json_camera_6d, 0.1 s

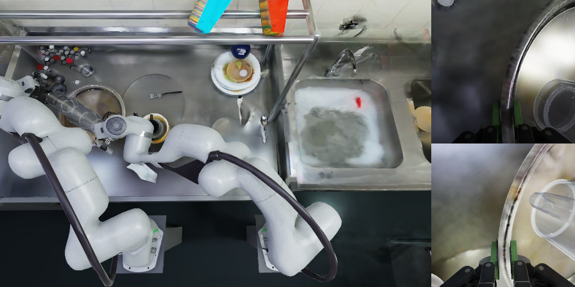R -478 -69 1151, -37 -1 93, -79 -53 -32, 16. L -764 -198 1177, 42 10 90, 88 20 -43, 16. Camera 1140, -1 -32 -95
{"right": {"position": [-0.478, -0.069, 1.151], "rotation": [-0.493, 0.850, -0.185, -0.787, -0.526, -0.323], "gripper": 0.016}, "left": {"position": [-0.764, -0.198, 1.177], "rotation": [0.226, -0.974, 0.001, 0.880, 0.203, -0.428], "gripper": 0.016}}

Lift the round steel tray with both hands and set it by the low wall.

{"right": {"position": [-0.463, -0.080, 1.093], "rotation": [-0.492, 0.851, -0.183, -0.790, -0.524, -0.318], "gripper": 0.000}, "left": {"position": [-0.747, -0.207, 1.122], "rotation": [0.223, -0.975, 0.001, 0.878, 0.200, -0.434], "gripper": 0.000}}
